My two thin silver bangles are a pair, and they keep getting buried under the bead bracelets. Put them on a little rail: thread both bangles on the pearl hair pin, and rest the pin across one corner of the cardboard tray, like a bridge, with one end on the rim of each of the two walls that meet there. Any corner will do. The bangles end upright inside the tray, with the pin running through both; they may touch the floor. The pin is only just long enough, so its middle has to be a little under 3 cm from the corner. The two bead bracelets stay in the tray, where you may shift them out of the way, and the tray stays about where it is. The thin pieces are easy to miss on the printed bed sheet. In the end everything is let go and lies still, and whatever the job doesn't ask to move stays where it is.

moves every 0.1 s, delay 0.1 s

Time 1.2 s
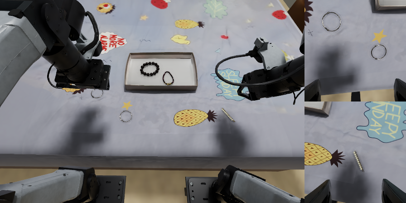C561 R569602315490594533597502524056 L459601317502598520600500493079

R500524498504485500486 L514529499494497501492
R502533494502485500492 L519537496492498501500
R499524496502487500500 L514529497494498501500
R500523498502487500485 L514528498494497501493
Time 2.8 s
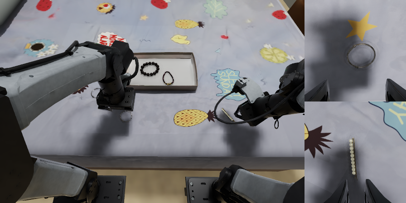C561 R574628311485595529586498551021 L473629314499600502600501494061

R494512496499496504500 L504511494496499500500
R494509496499497504500 L503508495497499500500
R493506496500498504500 L502506495497499500500
R493504496500498504500 L501504495
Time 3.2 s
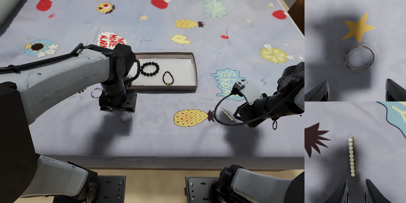C561 R574630311485595529585498552021 L474631314500600502600501494061

R492503496500498504500 L501503494497499500500
R493503496500498504500 L500503494497500500500
R492503496499498504500 L500503494497500500500
R493502496499499503500 L500503494497500500500
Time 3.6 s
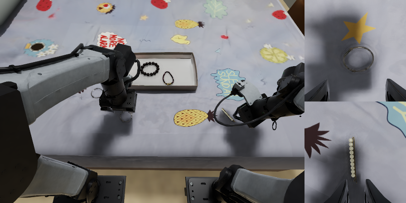C561 R574631311484594529585498553021 L474631314500600502600500494061

R495501497 L500502495
R496501497 L500501497
R497500498
R499500498
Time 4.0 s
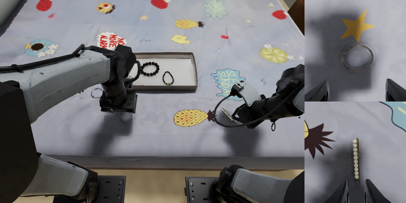C561 R573631311482594529585500553021 L474632313500600500600500494061

hold
hold
hold
hold
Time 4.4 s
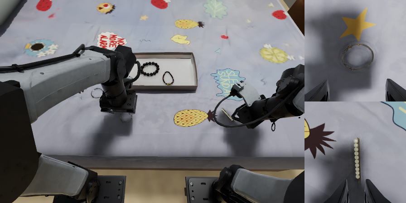C561 R573631310482594529585500553021 L474632313500600500600500494061

hold
R501511500500498500500 L501509503500499506500
R502523500500496500500 L502519506501499511500
R502526500500497500500 L501526506501499510500
R504522503 L498527508503499507500
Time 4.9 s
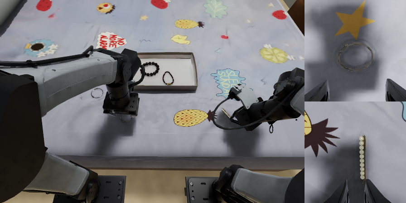C561 R572635309480595526583503555021 L475636312495600496600505493061

R505512507504499498500 L495521509505498504500
R506507508504500498500 L496516509505499502500
R505506507503500498500 L497511510505499501500
R505506505 L498508509505499501500
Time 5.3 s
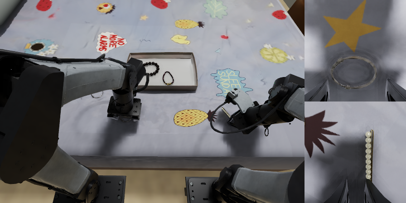C561 R572639309480594526583502556021 L475643312492600497599508493061

R504506505 L498506508504499501500
R504505504 L497506507503499502500
R504505504 L496506507503499502500
R504504504 L497506507503499502500
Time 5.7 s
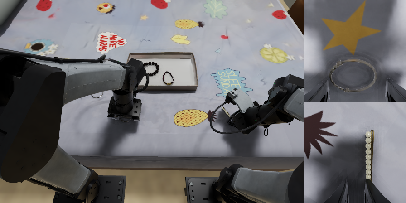C561 R572639309480594527583502556021 L475643312492600497599508493061

R504504504501501499495 L497506507503499502495
R504504503501501499495 L497506507503499502495
R503503502501500500492 L495506507503499502492
R502503502500500500493 L495506507503499502492
